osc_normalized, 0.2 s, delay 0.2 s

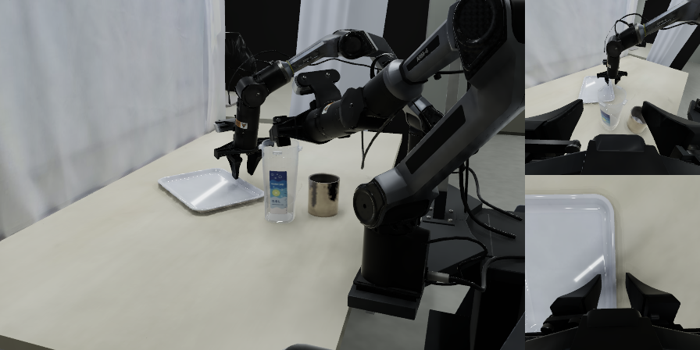R 420 -107 40, 18 -17 -97, -57 -82 4, 40. L 200 107 213, 68 -65 -35, -69 -72 0, 100. Camera -68 944 425, 36 -87 -32, -93 -38 -1

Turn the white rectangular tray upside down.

[0.008, -0.001, -0.029, 0.000, 0.000, 0.000, 0.21, 0.000, 0.000, 0.000, 0.000, 0.000, 0.000, -1.00]
